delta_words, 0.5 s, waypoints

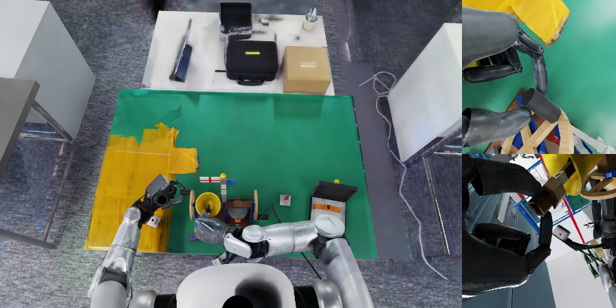R -77 1073 236, -18 58 79, -98 -16 -11, 19, tips 65 134 61, 40 129 141, 26 99 68, 2 107 71, -20 113 68. L -178 1182 368, 98 20 -2, 0 -9 -100, 20, tips 48 -127 83, 6 -127 145, -8 -97 68, -29 -99 69, -49 -98 67. Camera 1326, 1 91 41, 100 -1 0

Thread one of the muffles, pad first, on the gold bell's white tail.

R right 2 down 17 away 14 ccw 1 close 19t500500500 L right 0 close 20t500500501i500501500
